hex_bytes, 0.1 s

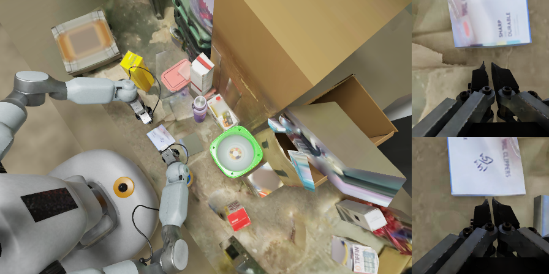R -203 1309 152, -29 83 47, 85 0 53, 5. L -299 1307 298, 20 93 -30, -84 1 -54, 7. Camera 1361, 1 99 16, 100 -1 0

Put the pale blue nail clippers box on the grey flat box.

8038087FA800800800F438047FE7FA800800800EF6
